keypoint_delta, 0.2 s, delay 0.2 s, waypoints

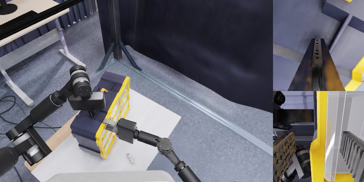R -124 799 436, -94 -1 34, -1 100 0, 50. L -196 777 480, 1 100 1, 100 -1 6, 0. Camera 1102, 1 78 62, 100 -2 0

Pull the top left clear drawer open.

R504493498501494501501503501 L500500500500500500500500500
